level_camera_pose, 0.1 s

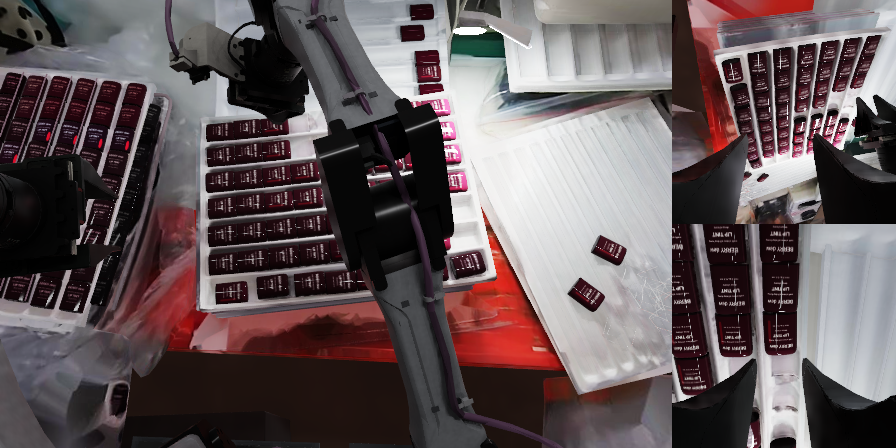R -111 638 436, -49 87 3, -10 -9 99, 33. L -250 486 201, -5 96 26, -9 -27 96, 49. Camera 800, -3 93 38, 100 4 0
R472659359451587503490491599033 L438621300495596526491473596049

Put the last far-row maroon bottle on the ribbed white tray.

R471664359451587499489495599034
